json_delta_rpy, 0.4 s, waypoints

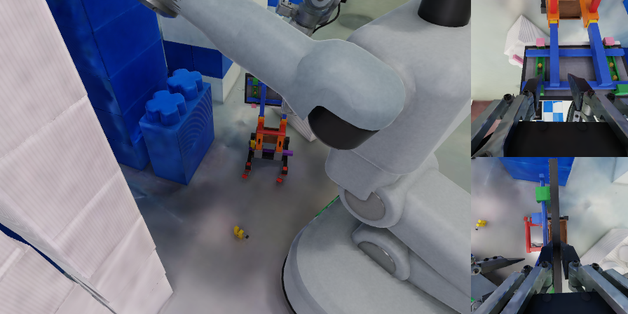R 421 -127 419, 23 16 -96, 64 -77 2, 11. L 348 -108 401, 45 -55 -70, 77 63 0, 37. Camera -143 566 1000, 50 -44 -75, -66 -75 0

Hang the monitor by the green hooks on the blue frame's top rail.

{"right": {"position": {"x": 1.2, "y": -2.1, "z": -5.8}, "rotation": {"roll": 0.7, "pitch": 1.3, "yaw": -0.2}, "grip": 0.00}, "left": {"position": {"x": -0.2, "y": 0.0, "z": 0.2}, "rotation": {"roll": 0.0, "pitch": -0.1, "yaw": -0.1}, "grip": 0.38}}
